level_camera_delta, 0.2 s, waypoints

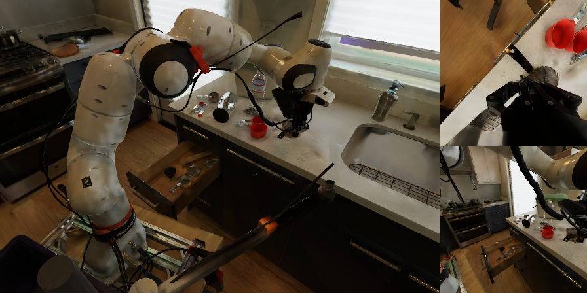R 290 565 746, 1 100 6, -11 -6 99, 5. Camera 651, 0 65 76, 100 0 0

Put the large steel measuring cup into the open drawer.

R410466507500477501495
